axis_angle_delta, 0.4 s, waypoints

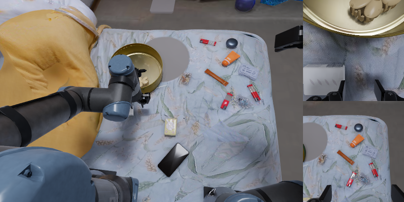R 371 -308 448, 50 1 -87, 2 -100 0, 88. L 370 125 52, 3 -1 -100, 20 -98 2, 47. Camera 52 -32 777, 43 12 -90, 12 -99 -7

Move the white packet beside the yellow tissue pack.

left position: -1.7 5.9 -0.5; rotation: 0.50 -0.48 -0.73 1.1; gripper: 8.8
